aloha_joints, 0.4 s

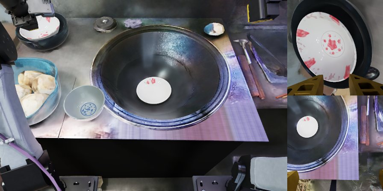R joints -12 76 98 -84 -6 -10, 272 -270 327, 49 1 -87, 0 -100 -1, 93. L joints 19 138 131 -54 5 90, 556 410 137, 50 8 -86, -82 -28 -50, 25. Camera -64 0 544, 57 1 -82, 0 -100 -1
[0.331, 2.403, 2.292, -0.941, 0.086, 1.572, 0.27, -0.213, 1.327, 1.713, -1.459, -0.109, -0.180, 1.00]

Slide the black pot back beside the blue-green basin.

[0.285, 2.374, 2.223, -1.005, 0.000, 1.324, 0.28, -0.213, 1.327, 1.713, -1.459, -0.109, -0.180, 1.00]
